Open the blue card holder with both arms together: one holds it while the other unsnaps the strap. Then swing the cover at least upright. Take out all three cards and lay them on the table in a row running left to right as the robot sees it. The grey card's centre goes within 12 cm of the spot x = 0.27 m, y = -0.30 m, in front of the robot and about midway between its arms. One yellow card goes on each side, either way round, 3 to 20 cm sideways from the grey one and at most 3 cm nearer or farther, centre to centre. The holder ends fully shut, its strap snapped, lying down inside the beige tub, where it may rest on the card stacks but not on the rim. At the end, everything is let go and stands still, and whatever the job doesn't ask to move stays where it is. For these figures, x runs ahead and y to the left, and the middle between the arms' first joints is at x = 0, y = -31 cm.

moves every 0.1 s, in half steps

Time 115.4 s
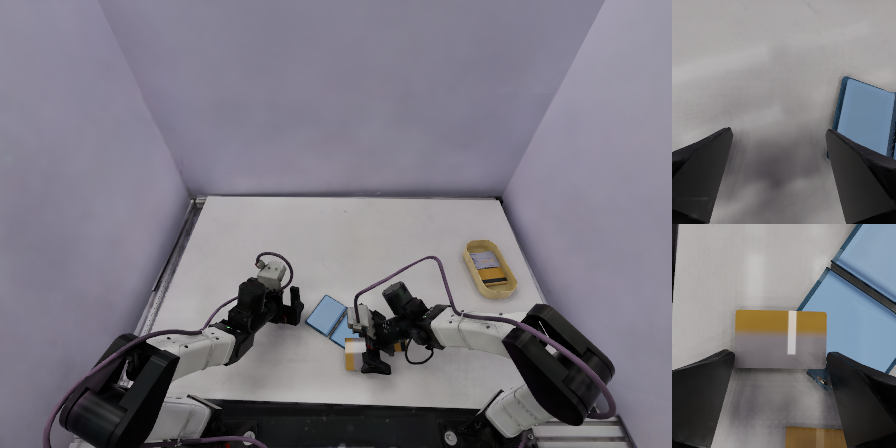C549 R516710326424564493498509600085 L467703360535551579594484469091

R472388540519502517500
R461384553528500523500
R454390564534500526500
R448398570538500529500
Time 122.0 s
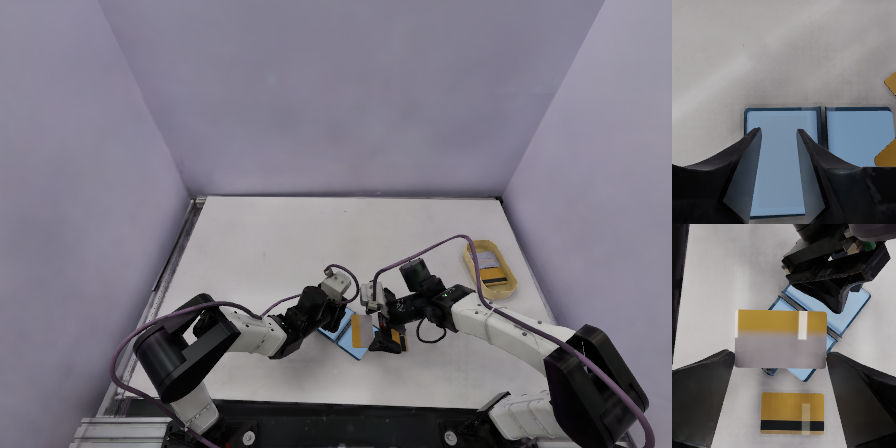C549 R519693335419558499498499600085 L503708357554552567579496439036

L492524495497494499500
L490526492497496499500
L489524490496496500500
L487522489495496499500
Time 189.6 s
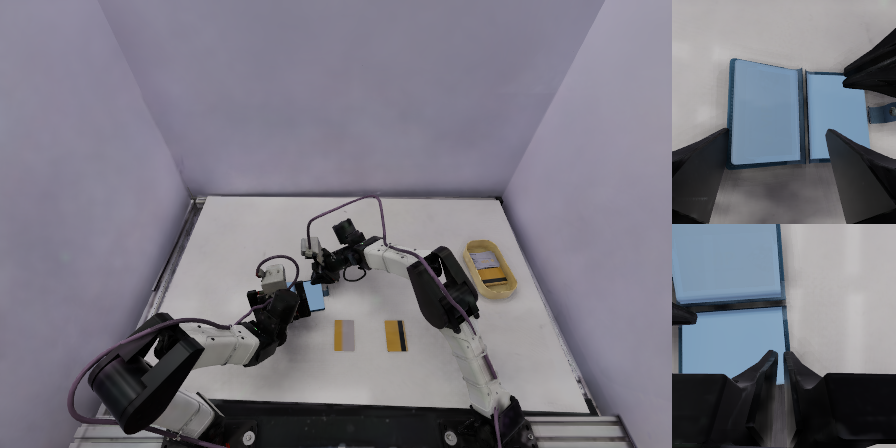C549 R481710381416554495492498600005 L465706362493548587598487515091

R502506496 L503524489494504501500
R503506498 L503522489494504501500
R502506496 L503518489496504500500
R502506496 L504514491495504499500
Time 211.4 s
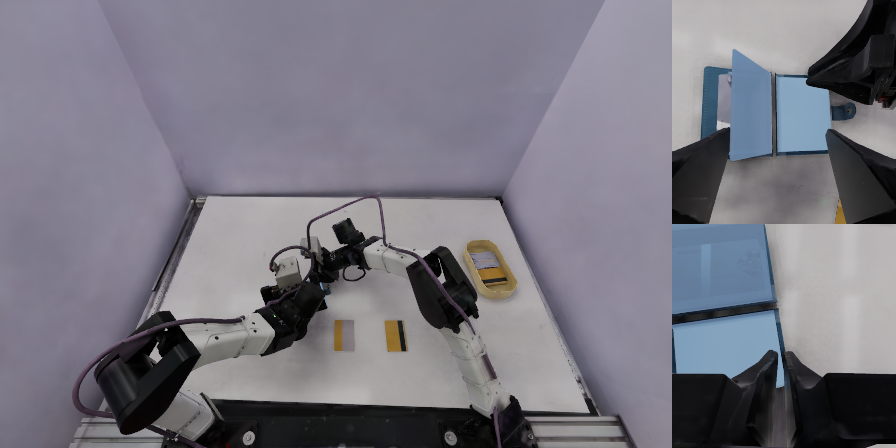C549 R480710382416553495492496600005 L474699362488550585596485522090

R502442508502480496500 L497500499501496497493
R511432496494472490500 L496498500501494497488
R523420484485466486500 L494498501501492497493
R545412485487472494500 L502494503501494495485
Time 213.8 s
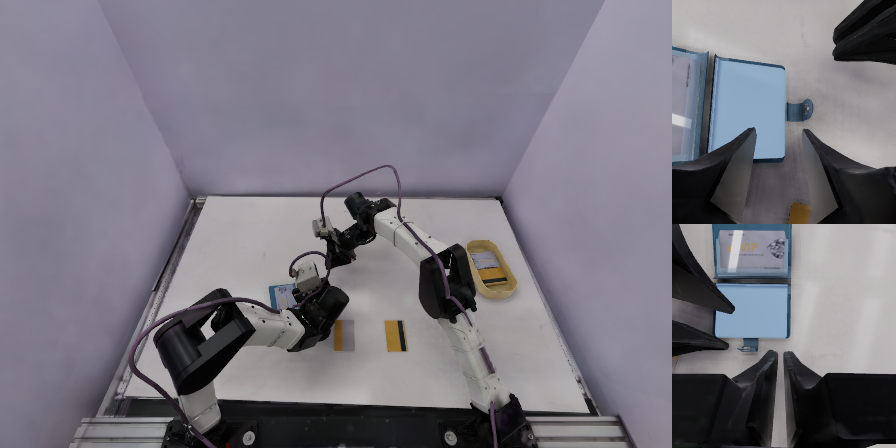C549 R492695383422558478474502597005 L490708366491549587593472525046

R503518501 L507496500
R503518501 L507480500500500500500
R503518501 L507468500
R503516501 L505458501499500503500
R503512501 L505450501
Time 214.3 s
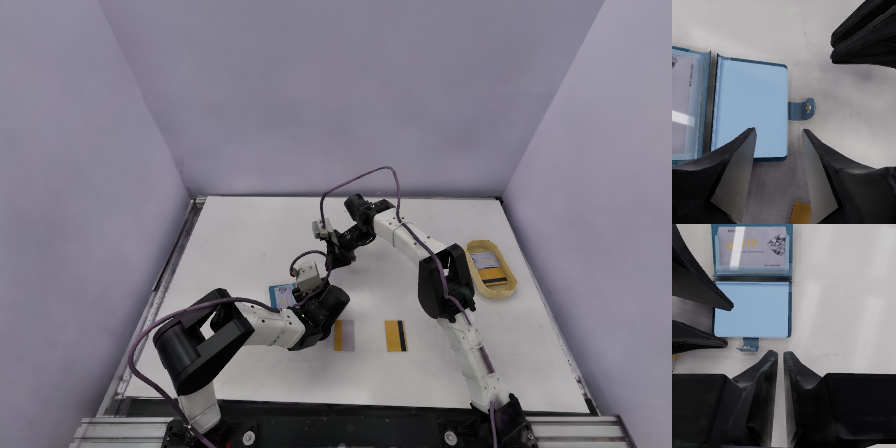C549 R492697383422558477474504596005 L489707366490550586593474525046

R501504502 L508444502
L509448504
L512452505502500503514
L515454505501500509514
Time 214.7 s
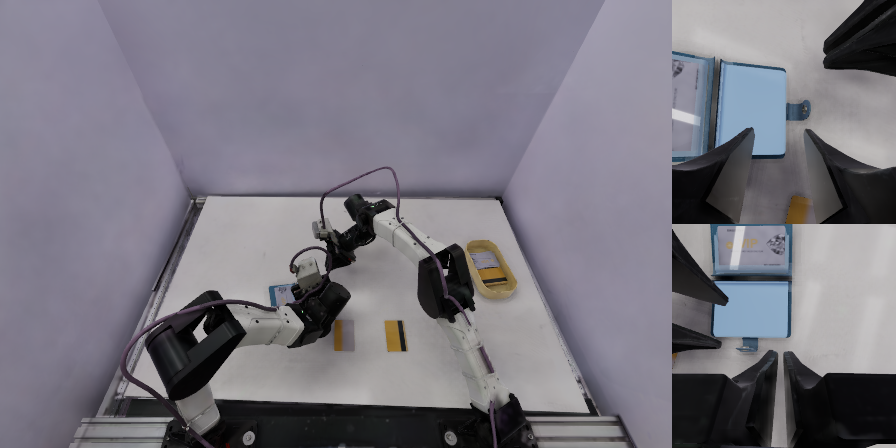C549 R492697383422558477474504596005 L490704366490551585594476526054

L516452507501500513510
L513454506500500516500
L504466502498498517500
L497476499499498514500
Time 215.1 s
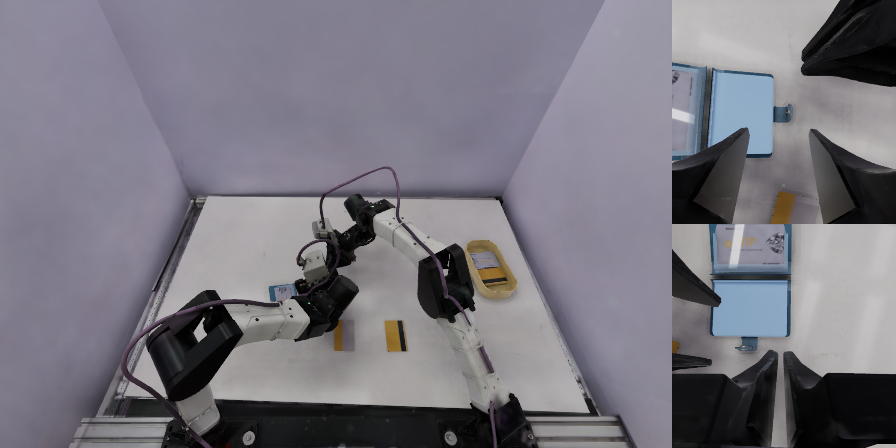C549 R492698383422559477474503597005 L492699367488551585594479525059

L495484499500500512500
L495490499501500509500
L498488501501500506500
L498488501501500506500
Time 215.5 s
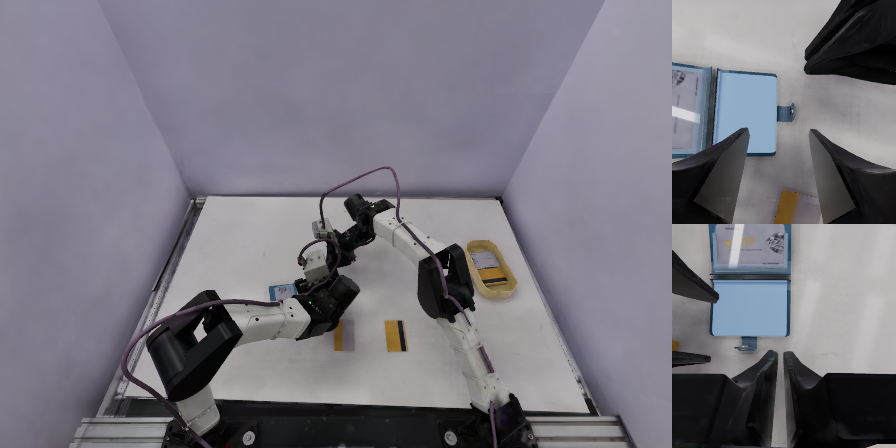C549 R492698383422559477474503597005 L491699366487551585595482526059

L499486503
L502486503
L502490503
L503494501
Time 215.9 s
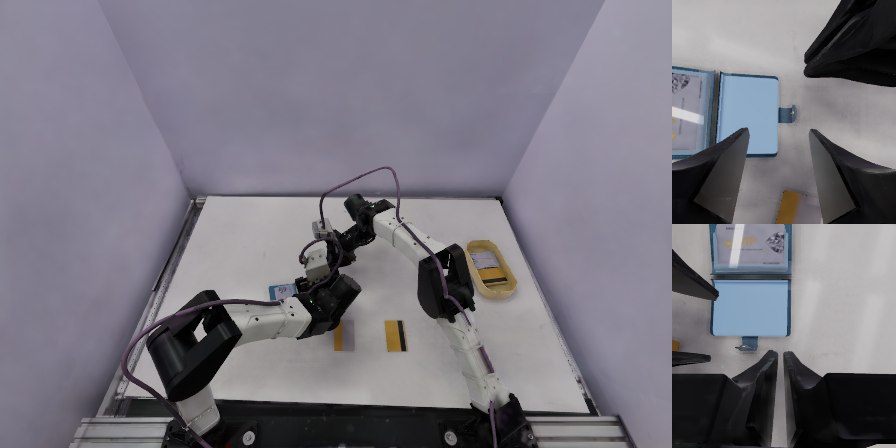C549 R492698383422559477474503597005 L491698367486551585595484526059

L503496501
L503496501
L501496502
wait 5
L473492493499500503500
L442488485500500507500
L439488483498500508500
L419498476495500512508
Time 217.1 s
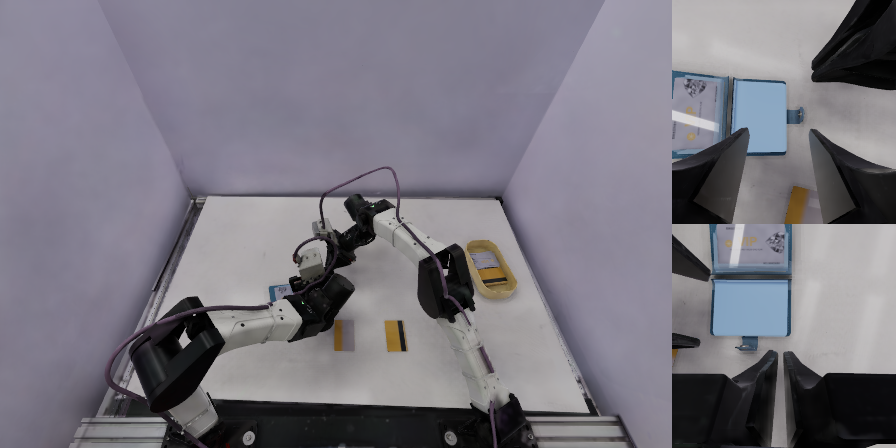C549 R493698383422559477474504597005 L487693365486549586596484525060

L411508476493500516508
L413522470490500518506
R491500496 L412520468490502515505
R480500493 L413518470490502515505
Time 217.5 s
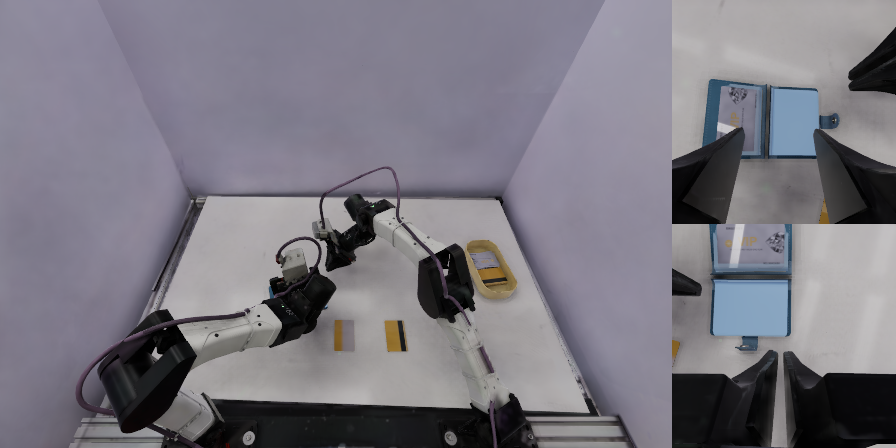C549 R493698383422559477474504597005 L475692363481548586596490527070

R477500493 L413522467488504514500
R467500492 L414524469489504513505
R456500489 L415528466488506514500
R454500490 L421536468488506514500
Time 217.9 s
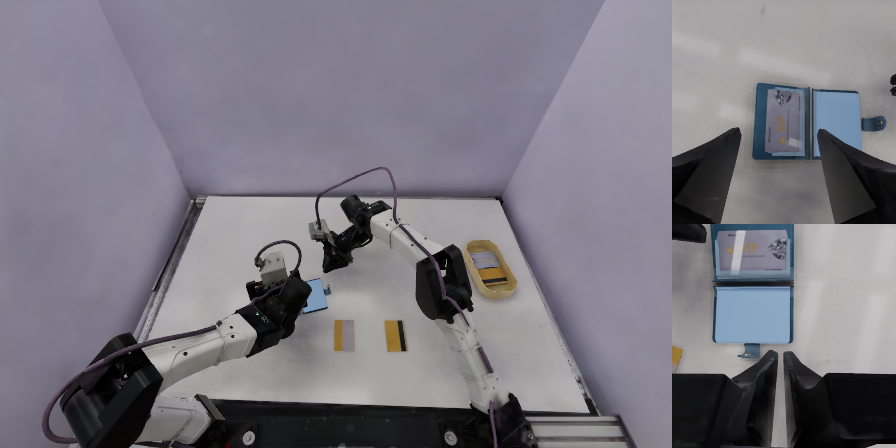C549 R490698382423559476474505597005 L461691359477548585596496528075

R446500483504500502516 L422542470488508514500
R439500480504502502516 L425548472488508514500
R451500485504502502511 L445548477490508511500
R450504478503502501521 L465554484490508511508
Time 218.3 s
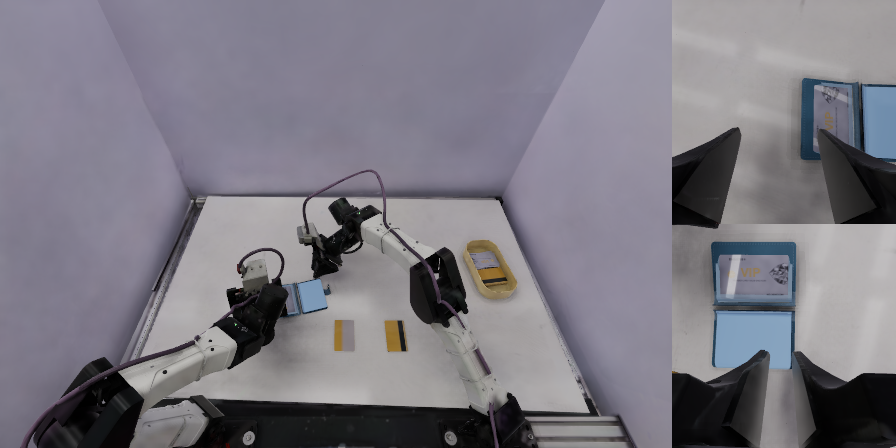C549 R482698379422559477474504596023 L449694355473549583596505529076

R450506474500502500520 L481562488493510511508
R451506468500504500527 L488556491493508509506
R452506461500502500514 L490548492493506504500
R455508455502502499523 L498528497
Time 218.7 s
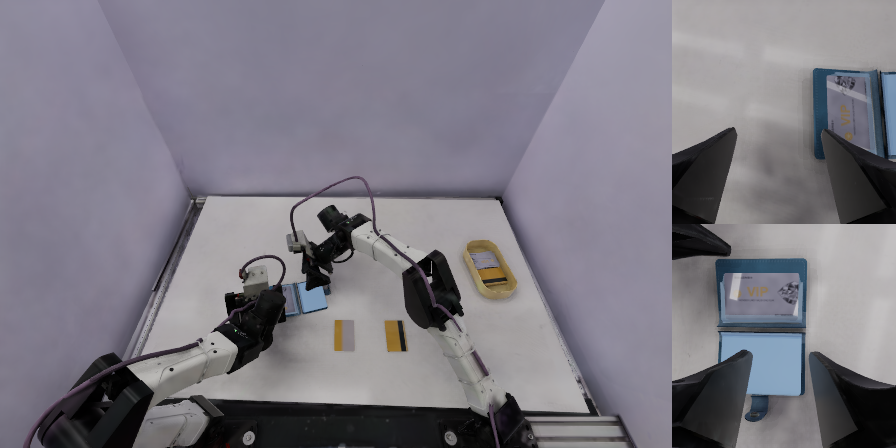C549 R477701375423559476474506596052 L447699354472550582596510526083

R455494459505504501514 L502522499
R464480475508504505510 L500526496495504499500
R468468482510504508514 L499526494495504499500
R472460491513504511514 L498526492495502499500
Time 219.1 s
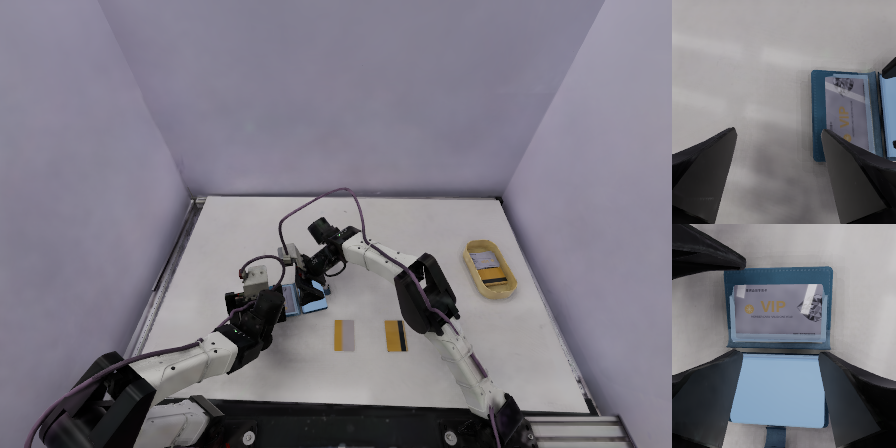C549 R472707368425561474474509596074 L447700355473550583596509526083

R474462492512504509509 L500518493
R474464487511502507500 L502508499
R476464491510500508500
R481470491510500508513
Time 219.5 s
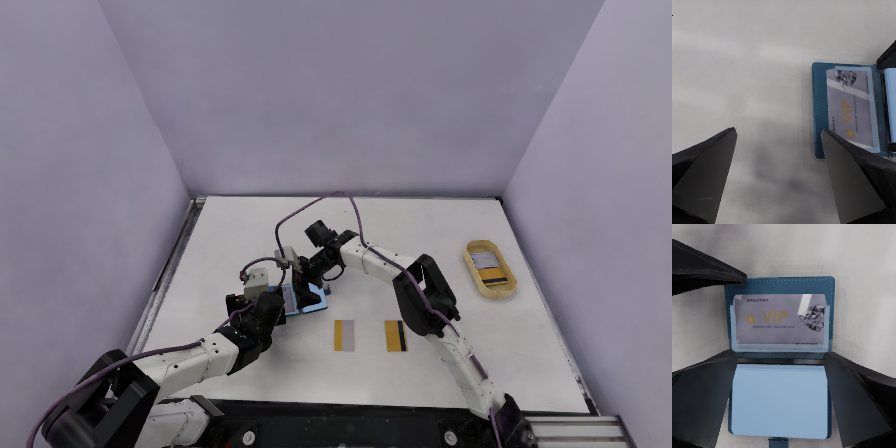C549 R470708367425561475475507596080 L447702354474551582597509524083

R487474494509502507513
R489480493509502507510
R487478494509502507500
R487474494509500507500
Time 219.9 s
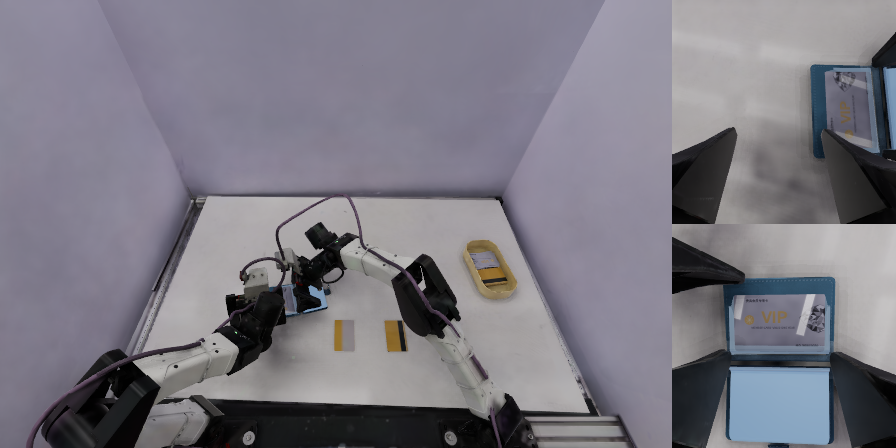C549 R469709367424560476475507597091 L447702354474551582597509524083

R489472493508500505500
R489472493508500505500
R489472493506500506500
R489472493506500506500
R490472492506500506500
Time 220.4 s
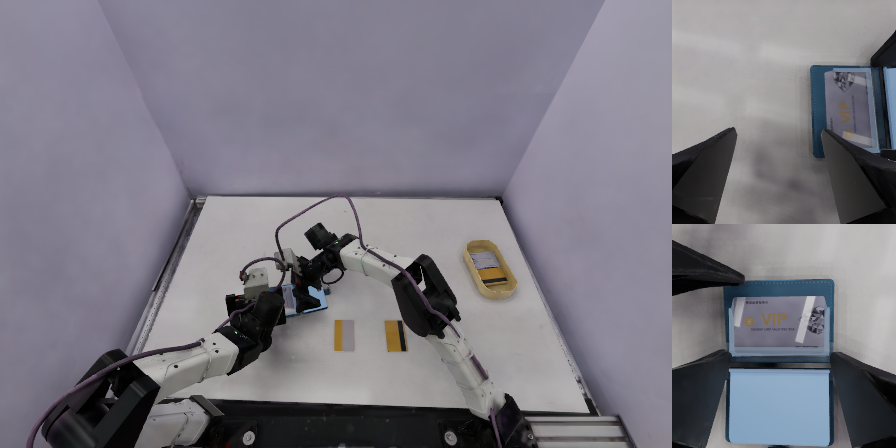C549 R469709367424560477475506597091 L447702354474551582597509525083

R491472493506500506500
R492472495505500504500
R495478503505500504500
R500488507
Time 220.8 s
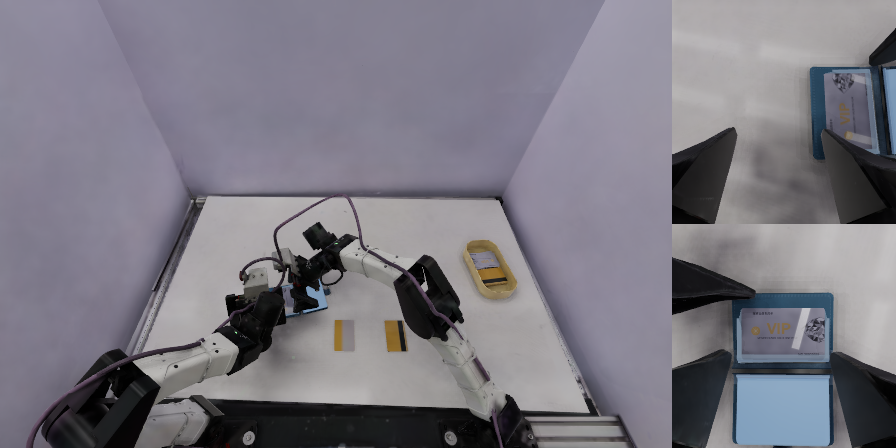C549 R467705365422559478475503597091 L447702354474551582596509525083

R501500506
R503506505
R503506505
R503504505
R504504502
R502504503
R501504502
R501504502
R500504500
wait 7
R497506499 L496506498
R496510498499498498500 L492512495500498500500
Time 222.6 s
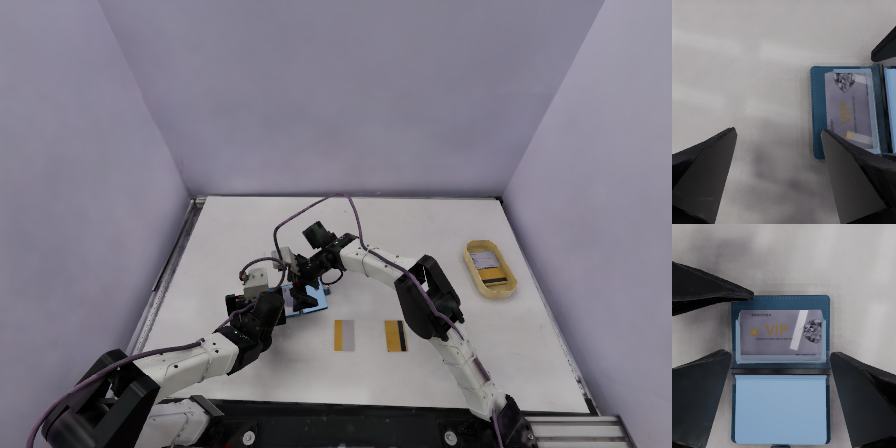C549 R467705366422559478475503597091 L447702354474551582596509525083

R496516498 L492518495
R499522498 L495524496
R501530497 L497524499
R502532496 L501522502
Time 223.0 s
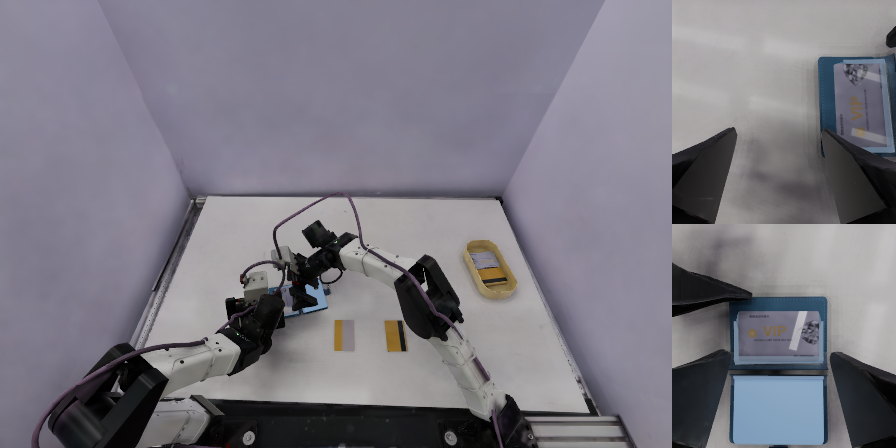C549 R467704366422559478475502597091 L446705353473553581596511525083

R502530496 L502518503505500497500
R501526497 L503516505507500496500
R501524497 L505508504507500496500
R501524497 L503508505507500496500
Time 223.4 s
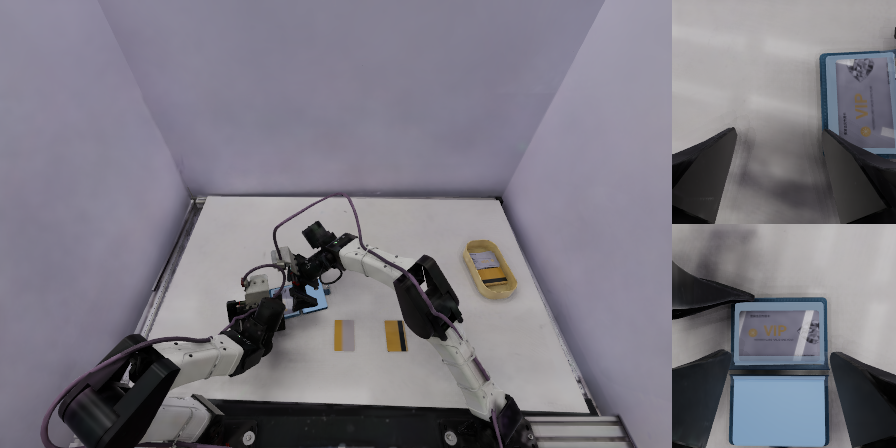C549 R467705366422559478475503597091 L446709353472553580596512525083

R501524497 L503506505507500496500
R501524497 L504510502
R501522497 L503510501
R502516499 L502510499
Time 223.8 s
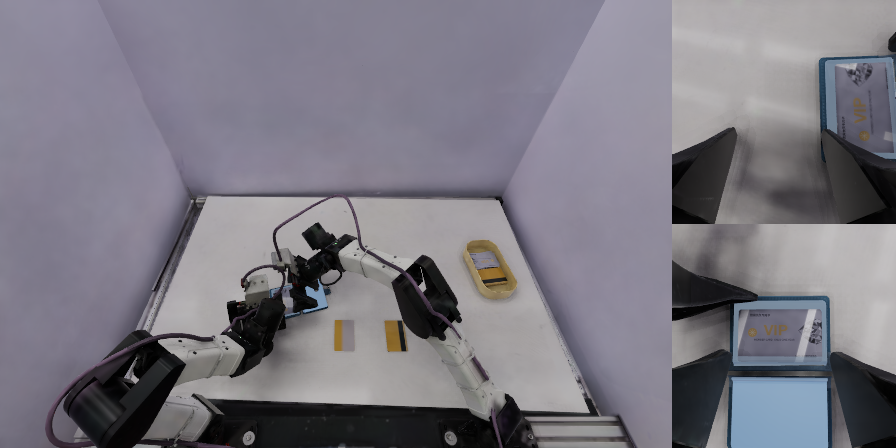C549 R467707366423559478475504597091 L446709354472551582596510527083

R502510499 L503510498
R502506499 L502508496
R502506496 L501510495
R502504496 L501508495
